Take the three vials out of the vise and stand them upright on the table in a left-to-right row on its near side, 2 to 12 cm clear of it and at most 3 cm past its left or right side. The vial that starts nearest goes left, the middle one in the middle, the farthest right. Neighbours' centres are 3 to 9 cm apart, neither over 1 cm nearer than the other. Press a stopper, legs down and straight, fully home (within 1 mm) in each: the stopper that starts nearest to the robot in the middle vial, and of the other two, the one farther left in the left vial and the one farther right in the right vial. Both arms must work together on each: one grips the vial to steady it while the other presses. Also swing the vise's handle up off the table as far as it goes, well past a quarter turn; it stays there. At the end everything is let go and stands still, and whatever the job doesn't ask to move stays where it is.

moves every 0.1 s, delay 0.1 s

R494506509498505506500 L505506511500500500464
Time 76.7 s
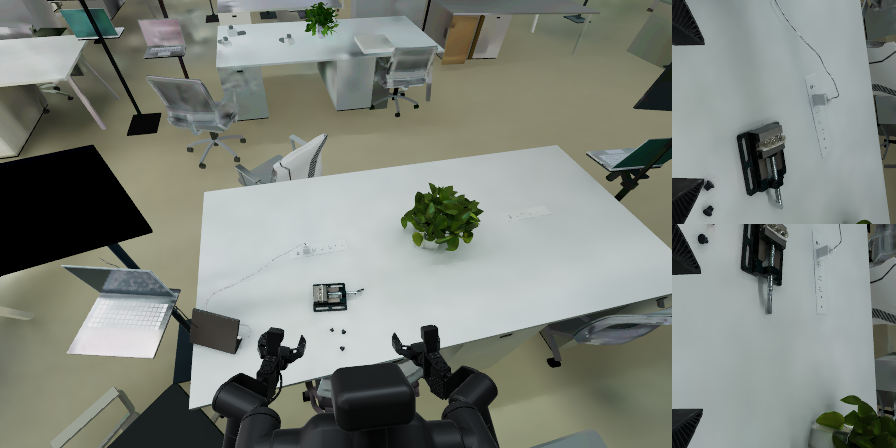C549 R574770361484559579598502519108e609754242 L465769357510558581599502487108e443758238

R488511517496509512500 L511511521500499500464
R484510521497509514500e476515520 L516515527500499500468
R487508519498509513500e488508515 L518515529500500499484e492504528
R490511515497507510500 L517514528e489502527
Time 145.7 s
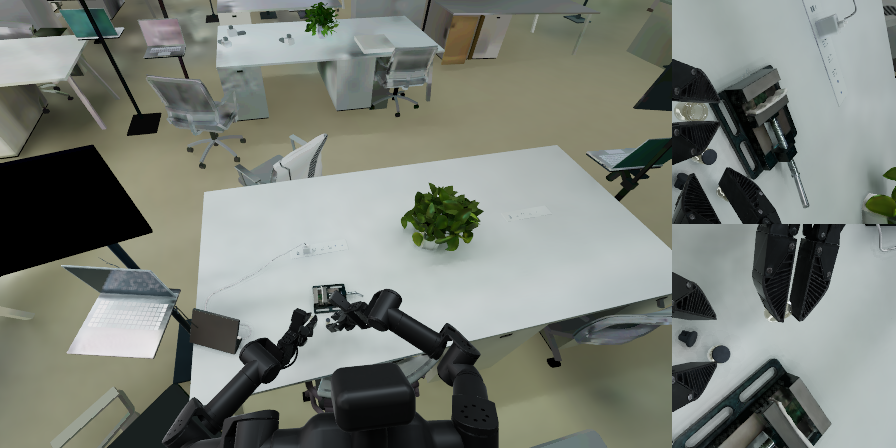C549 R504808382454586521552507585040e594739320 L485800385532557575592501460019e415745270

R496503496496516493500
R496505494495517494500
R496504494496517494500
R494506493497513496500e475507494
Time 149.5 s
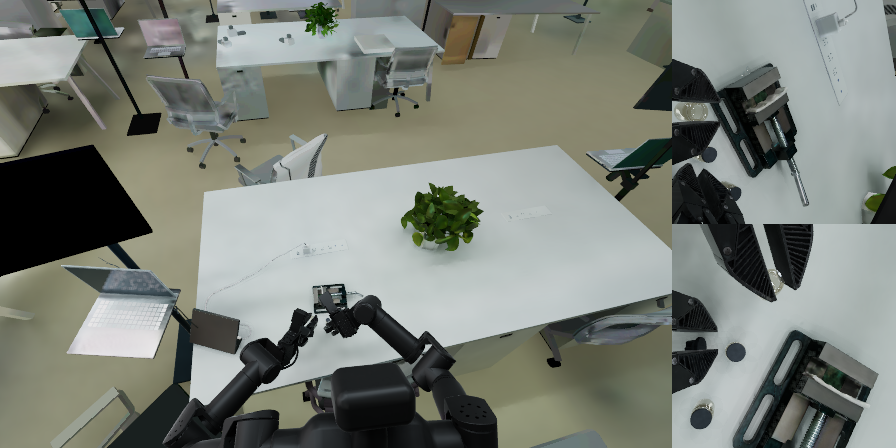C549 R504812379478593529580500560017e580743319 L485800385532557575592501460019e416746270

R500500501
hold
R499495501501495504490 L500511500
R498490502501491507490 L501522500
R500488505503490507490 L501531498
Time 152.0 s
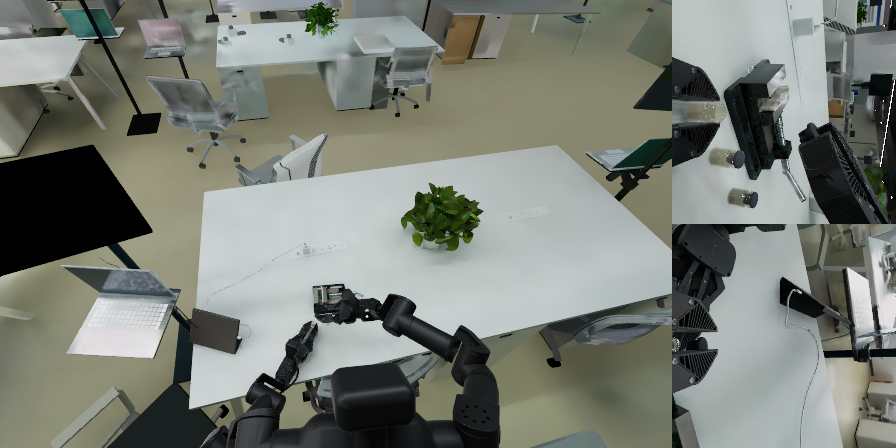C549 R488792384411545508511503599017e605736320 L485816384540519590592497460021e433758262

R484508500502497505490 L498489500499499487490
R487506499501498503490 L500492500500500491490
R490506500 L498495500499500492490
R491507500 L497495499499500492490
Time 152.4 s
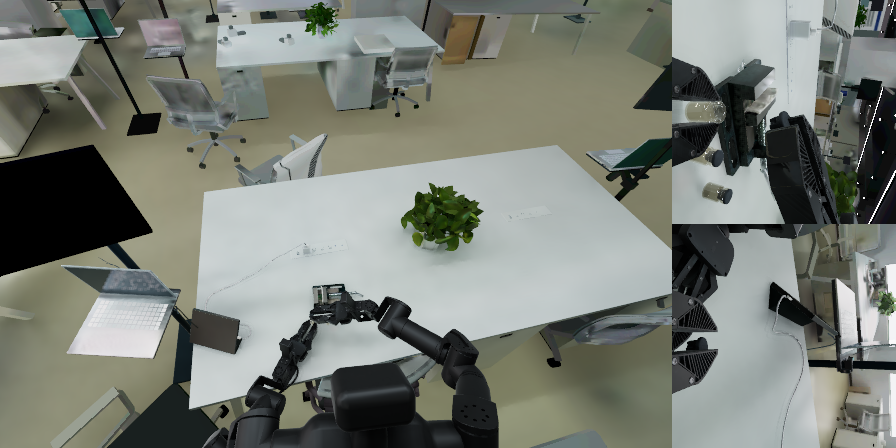C549 R483794384408539506507500600017e598739320 L485812385542513590590481460021e434758261

R490506499 L498495499499500493490
R493505499 L499497500499500494490
R495504499 L499497500500500496490e505502496
R497505500 L499496500500500495490
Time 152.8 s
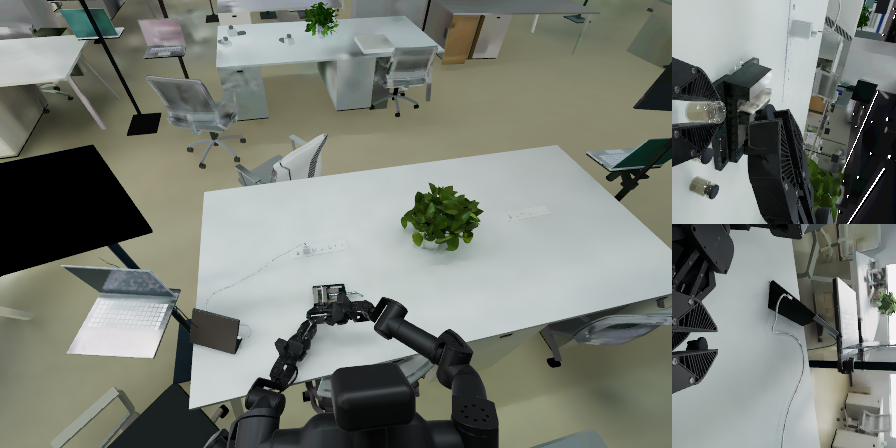C549 R480795384408539506507500600017e595740320 L485810385544510589588473460021e435759261

R498507500 L498496500499500493490
R499508499 L498495500498500492490
R499508498 L498495499499500492490
R499505498 L500496499500500496490
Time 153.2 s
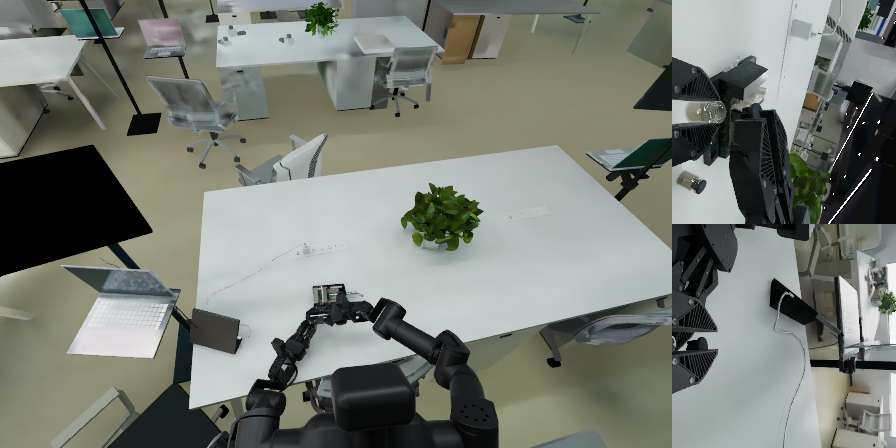C549 R479797384408539506507500600017e594740320 L484808384545506589584463460021e436759260

R499503498
R499502498
R500502498
R500502499
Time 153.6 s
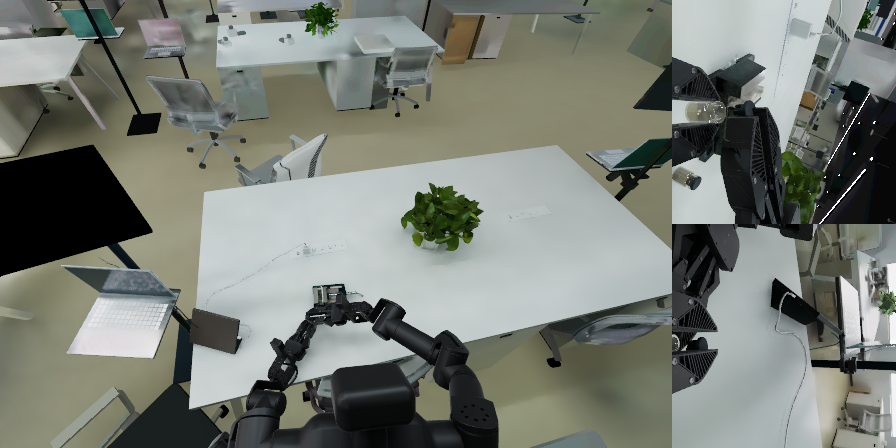C549 R479798384408539506507500600017e593741320 L484808384544506589584463461021e436759260

hold
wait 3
R501502498
R502504497
R502504498
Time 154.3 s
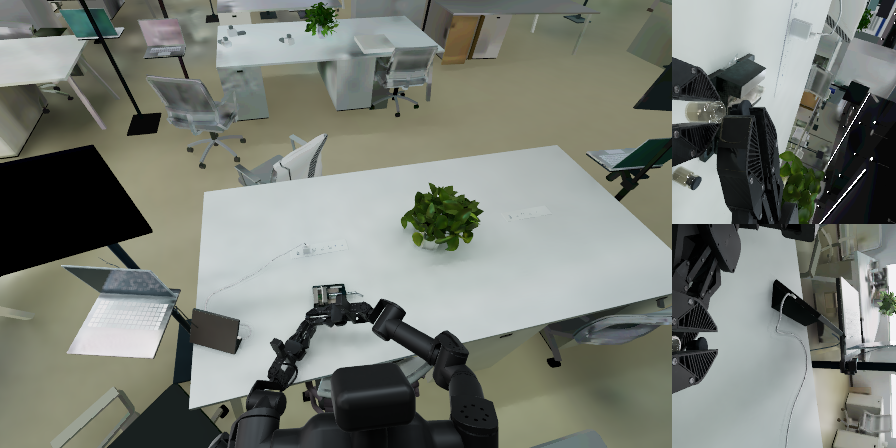C549 R479798383408539506506500600017e593741320 L484808384544506589584463461021e436759260

R503504500
R503504501
R503505500
R502505499
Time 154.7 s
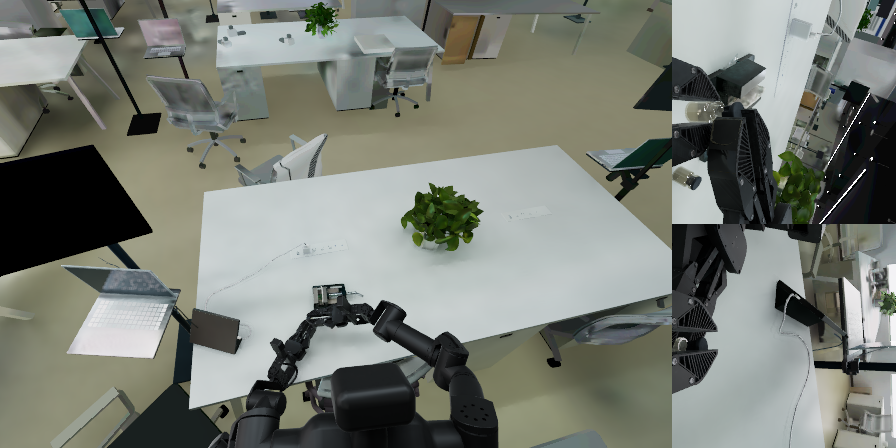C549 R480800383408539506507500600018e593741319 L484808384544506589584463461021e436759260

R501504498
R501503498
R502501501
R503500504
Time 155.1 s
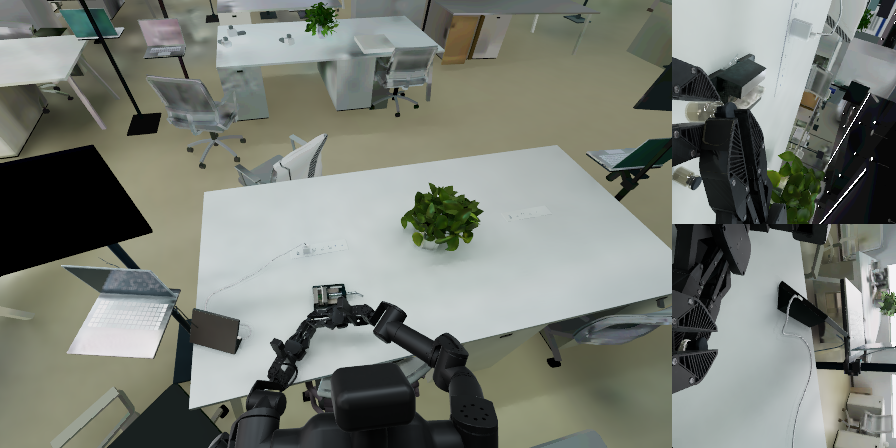C549 R480801383408539506506500600018e593742319 L484808384544506589584463461021e436759260

R502500504
R501500503
R500500502
R500501501
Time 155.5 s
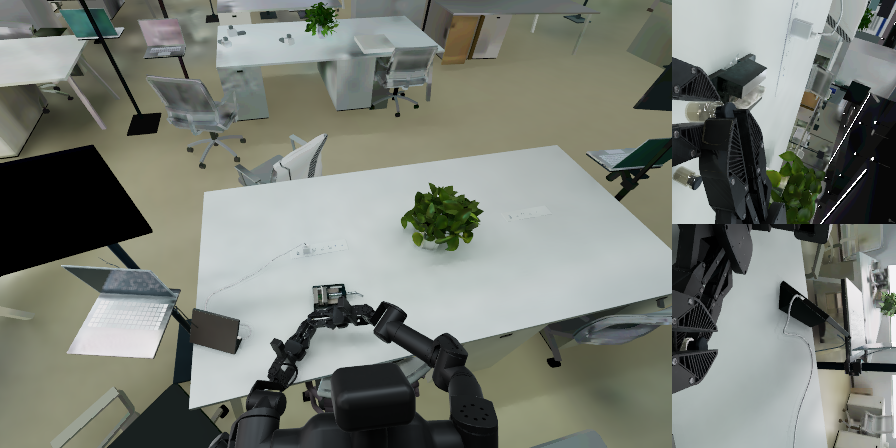C549 R481802383408539506506501600018e593742319 L484808384544506589584463461021e436759259

R500501499
R501503499
R502504500
R502504500
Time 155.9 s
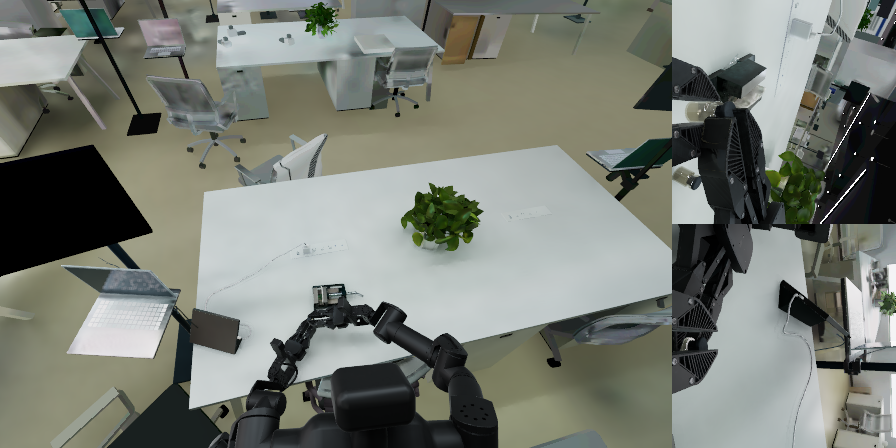C549 R481802383408539506507500600018e592742318 L484808384544506589584463461021e436759259

R501503500
R502503500
R502503500
R502503500
R502503500
R501503500
R501502500
R501502500
R502502500
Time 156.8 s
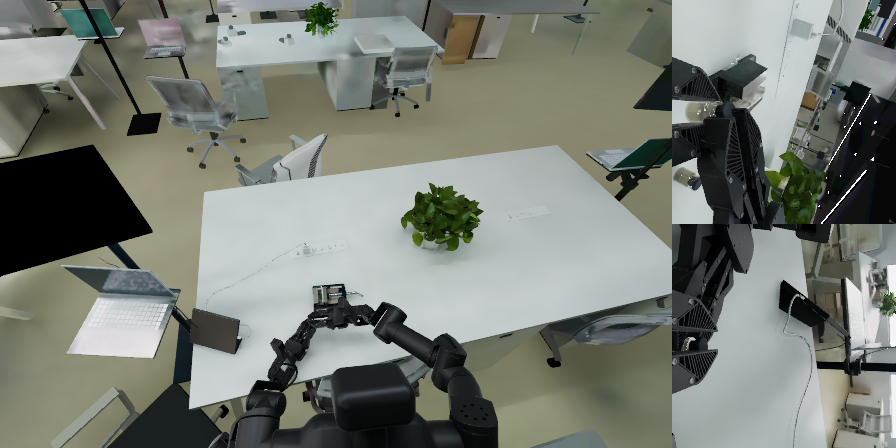C549 R481802383408539506506500600018e592742318 L484808384544506589584463461021e436759259

R501501500500500499514
R501500500500500499509
R500498500500500499508
R499496500
R496490500 L500505501501500506490
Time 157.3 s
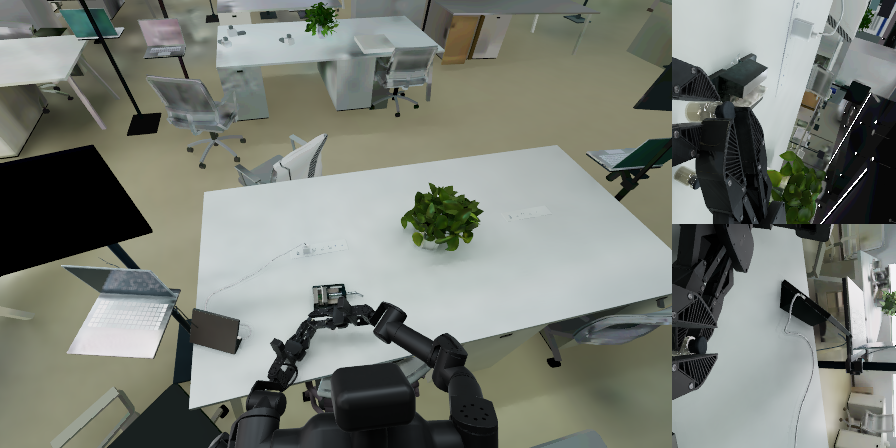C549 R481802383408540506507500600025e593742319 L484808384545506589584463461021e436759260

R493484501 L500510501501499513490
R497491501501500501481 L501515499501499516490
R502501502501500502480 L504517497500501516490
R507511501500500501485 L503518497500501516490
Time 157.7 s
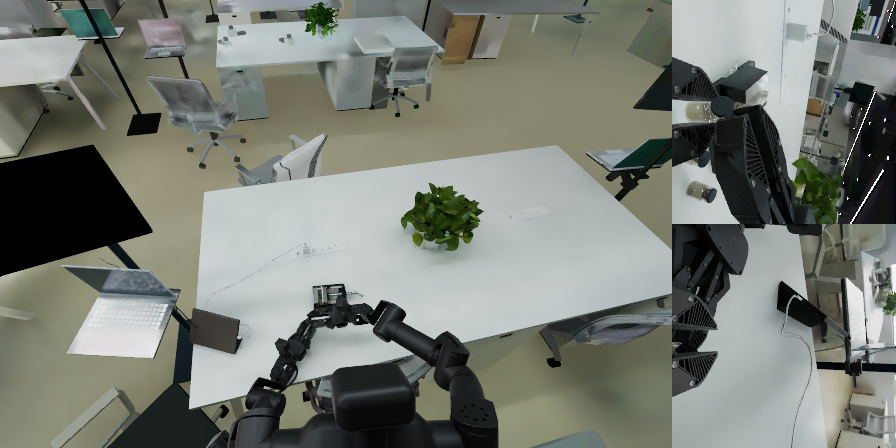C549 R481801383409540506507500600009e593742319 L484812385541513590590482461021e435759261

R506512499 L502516498500501516490
R505511499 L503515498500501513490
R505510499 L503512498500501509490
R504508499 L502510498500501505490
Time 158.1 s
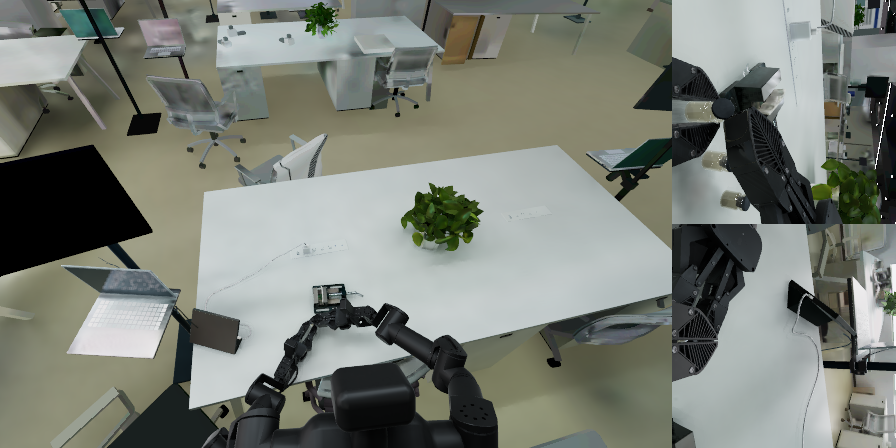C549 R484806383408540506506500600003e592743318 L485816385539519590592498460021e434758262

R501507500 L501506498
R500507500 L500503499
R499507500 L501501499
R499506499 L502501499
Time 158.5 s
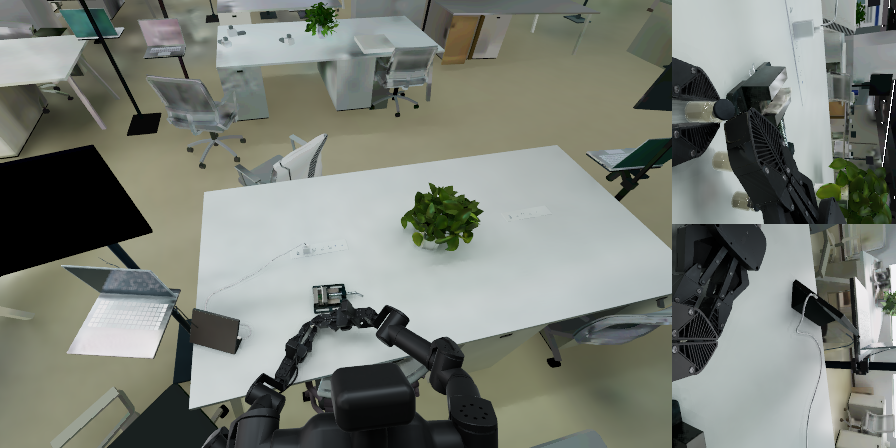C549 R484808383408539506506500600003e590744317 L484818384539520590592500460021e434758262

R500508498 L503501499
R500510497 L503501499
R499511496 L503501499
R497506497
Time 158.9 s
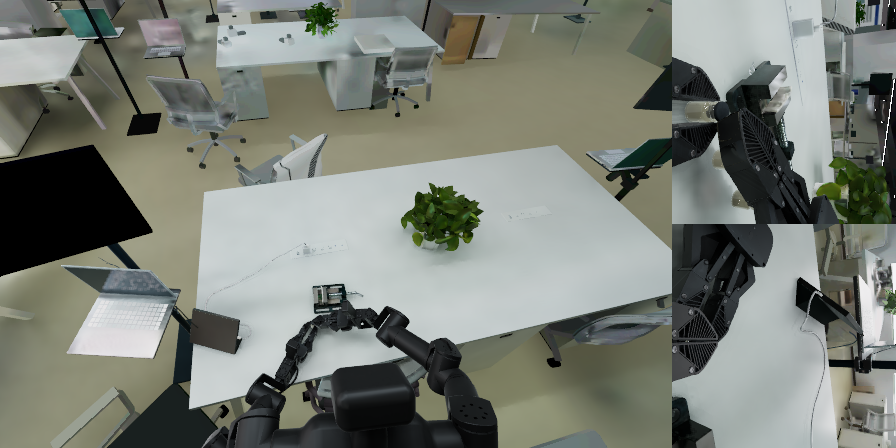C549 R485810384408539506507500600002e588744317 L485818384539520590592500460021e434758262

R498506497
R498506497 L502501499
R498506496 L502501499
R499506496 L502501498
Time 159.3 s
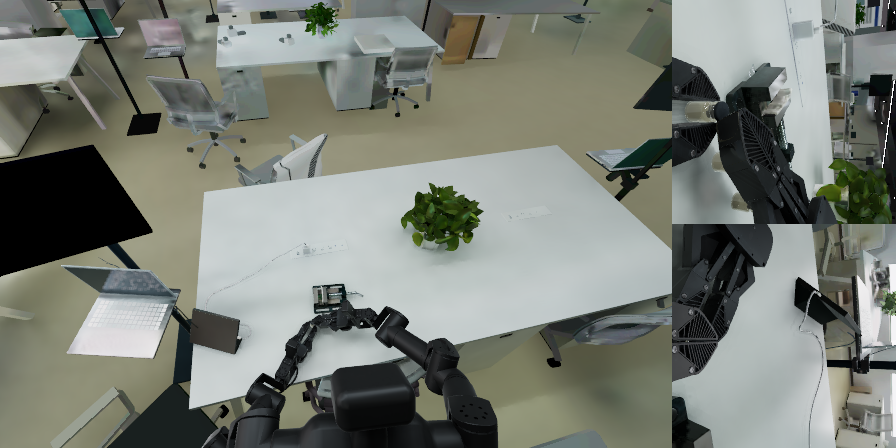C549 R484810384408538506507500600002e588744317 L484818385539520590592500460021e434758262

R499506496 L502501498
R499506496 L502501498
R499506496 L502500498
R499505496 L502500498
R499500496 L503500498
R500494496 L503500499
R503481496500499500538 L502500499499500500505
R505469497501499501538
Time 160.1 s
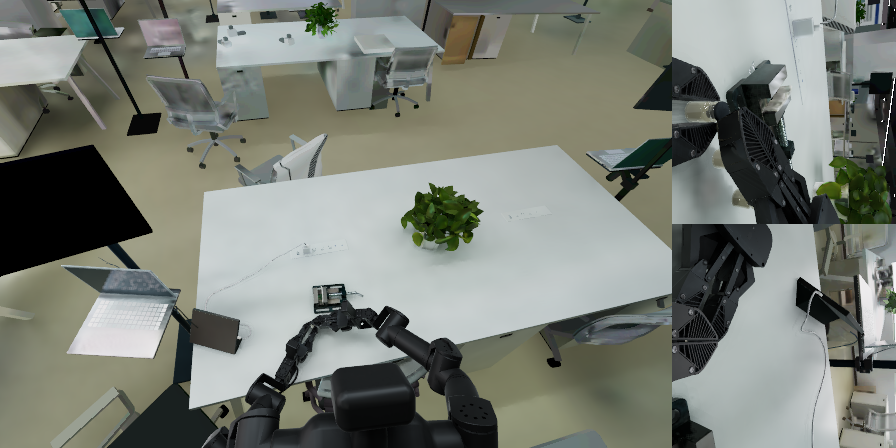C549 R485809382409541505507501600010e592743317 L486817384540520589591500459021e434758262

R512461501501500501529 L496503500499499501514
R517461501501500501511 L495504500499499501513
R515467502 L496503500500499501510
R513470502 L495497496
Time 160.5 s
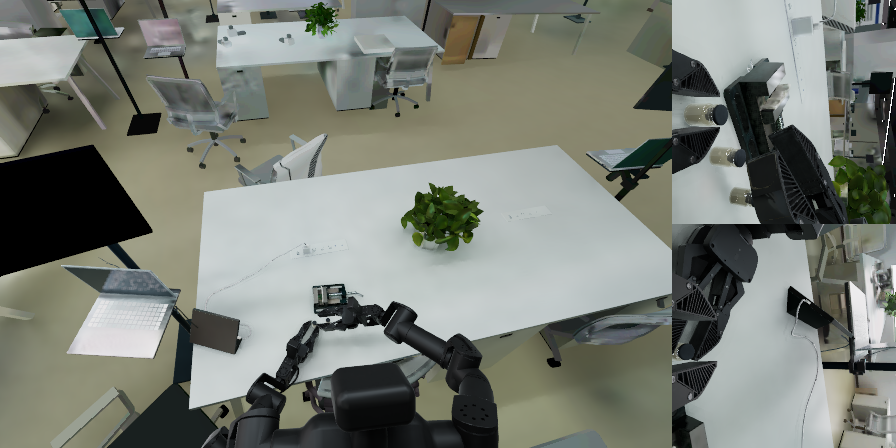C549 R492798382409541506507501600039e604739317 L485817384539520590592500460032e433758261

R514470501 L495490491
R510477503 L494480487
R502487504 L494475485
R497492502 L496482490
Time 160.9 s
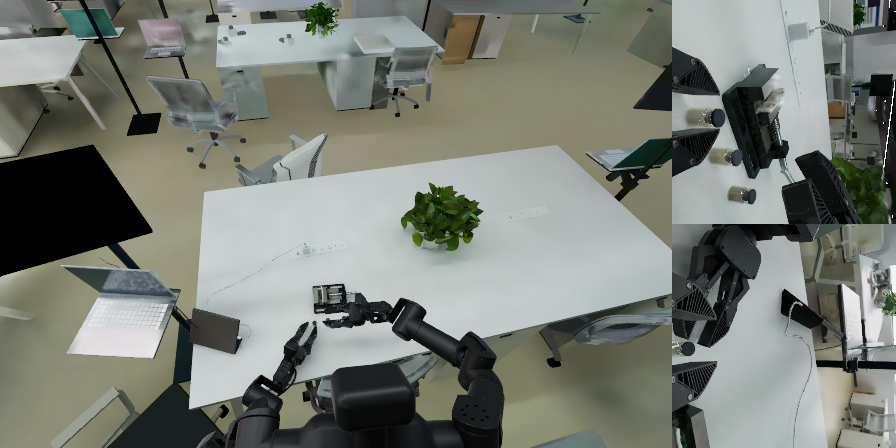C549 R496792381409541506507501600039e610736316 L483812381539521590592501460033e429756258

R497493502 L498485492500500500517
R497493502 L497484492500500500517
R497493502 L497483492500501500513
R497493502 L498487494500500500505
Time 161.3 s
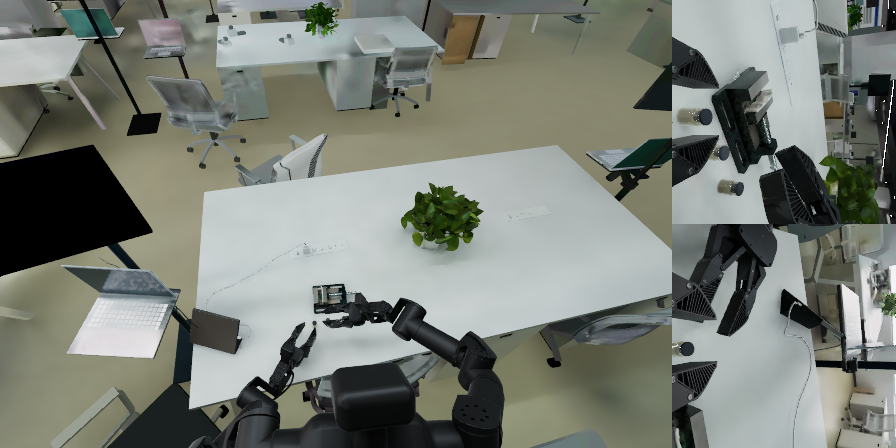C549 R496792382409540506506501600039e610736316 L482805377539521590592501460048e423751254

R498496502 L499492497
R499498501 L500493497
L499493497
L499492497
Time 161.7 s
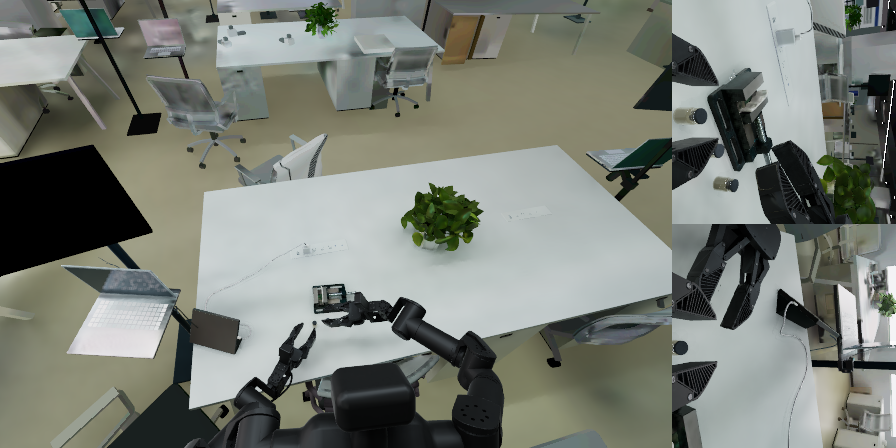C549 R495791382408540506506500600039e610736317 L481803375539521590592501460049e420749253

L499493498
L499493498
L499493498
L499495498
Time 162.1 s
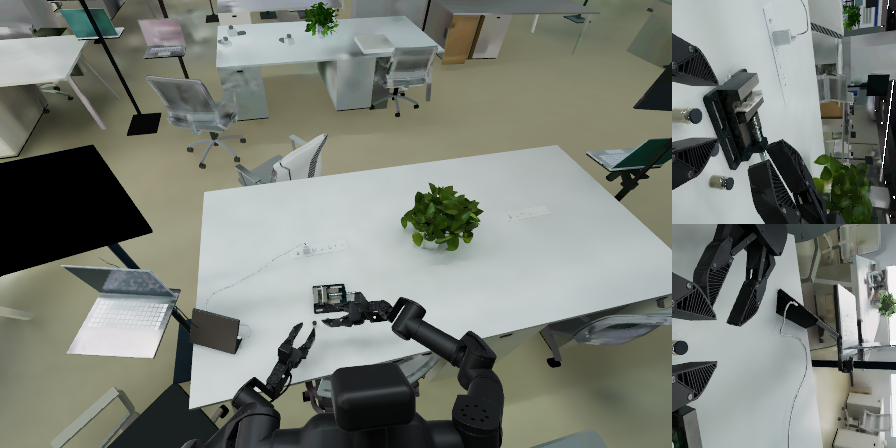C549 R495791382408540506506500600039e610736317 L481800374539521590592501460049e418748252

L499497499
hold
hold
hold
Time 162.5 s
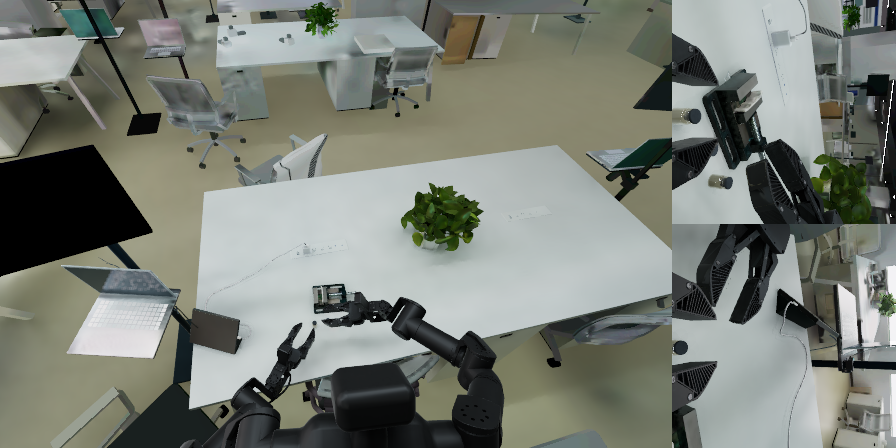C549 R495791382408540506506500600039e610736317 L481799374539521590592501460049e418747251

hold
hold
hold
hold
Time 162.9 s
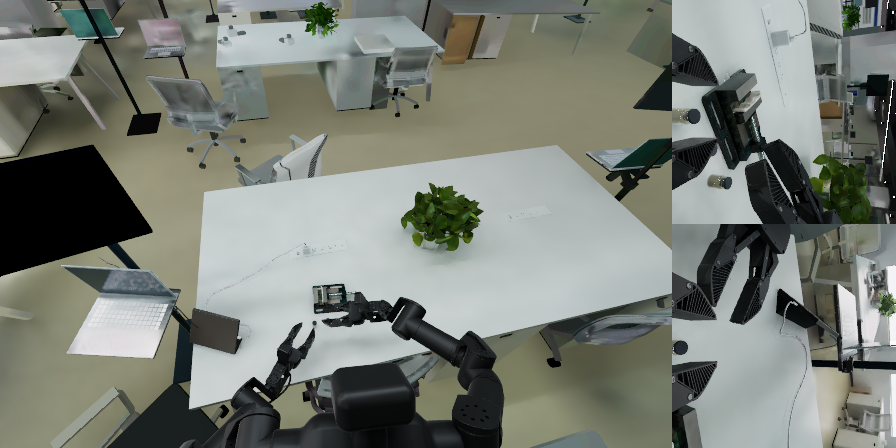C549 R495791382408540506506500600039e610736317 L481799374539521590592501460049e418747251

hold
hold
hold
hold
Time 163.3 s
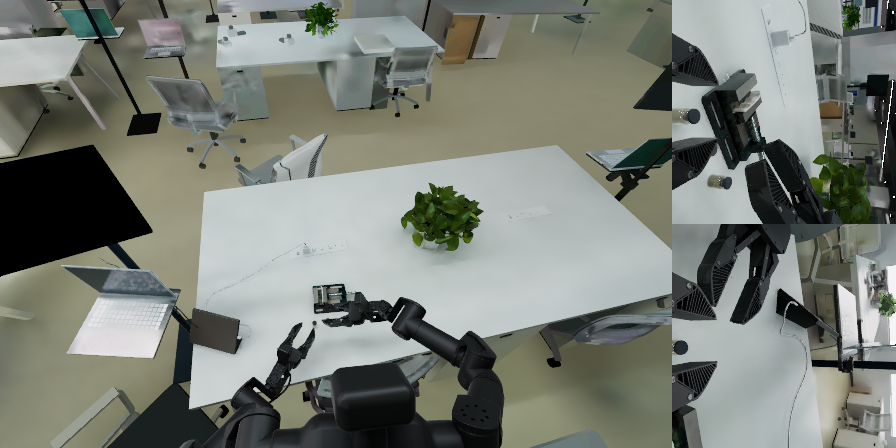C549 R495791382408540506506500600039e610736317 L481799374539521590592501460049e418747251

hold
hold
hold
hold
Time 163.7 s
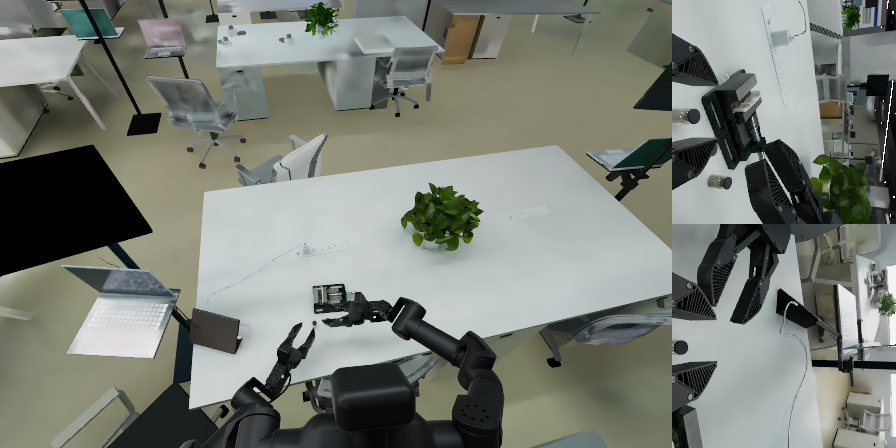C549 R495791382408540506506500600039e610736317 L481799374539521590592501460049e418747251

done
